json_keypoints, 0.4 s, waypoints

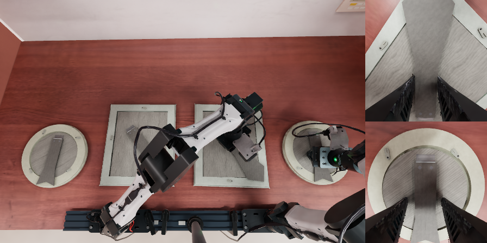R 215 -441 35, 32 -1 -95, -2 -100 1, 66. L 248 -140 34, -23 -20 -95, -60 80 -2, 40. Camera 64 34 795, 34 1 -94, 0 -100 -2
{"right": {"points": [176.0, -439.8, 148.1, 215.4, -398.4, 34.2, 213.9, -484.2, 34.9]}, "left": {"points": [275.5, -116.6, 148.6, 229.7, -116.5, 33.8, 265.6, -164.1, 34.9]}}

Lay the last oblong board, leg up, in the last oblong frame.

{"right": {"points": [175.1, -427.5, 178.6, 209.9, -389.3, 61.9, 212.6, -475.7, 66.6]}, "left": {"points": [273.3, -118.0, 151.7, 240.1, -133.7, 37.0, 251.9, -149.8, 37.5]}}
